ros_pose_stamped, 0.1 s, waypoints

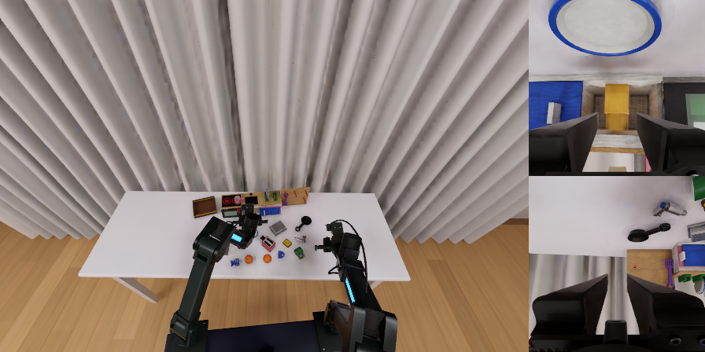R 298 -312 152, 77 -3 -64, 2 100 -2, 20. L 504 29 53, 86 -6 -50, 6 100 -2, 37. Camera -112 -5 1016, 68 -4 -73, -6 -100 0
right_pose: {position: {x: 0.2980, y: -0.3123, z: 0.1523}, orientation: {x: 0.004, y: 0.906, z: -0.014, w: 0.422}}
right_gripper: {position: 0.0196}
left_pose: {position: {x: 0.5035, y: 0.0287, z: 0.0534}, orientation: {x: 0.021, y: 0.866, z: -0.024, w: 0.499}}
left_gripper: {position: 0.0371}

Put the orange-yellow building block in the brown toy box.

right_pose: {position: {x: 0.2959, y: -0.3086, z: 0.1535}, orientation: {x: -0.006, y: 0.906, z: 0.003, w: 0.422}}
right_gripper: {position: 0.0203}
left_pose: {position: {x: 0.5047, y: 0.0295, z: 0.0491}, orientation: {x: 0.019, y: 0.867, z: -0.015, w: 0.497}}
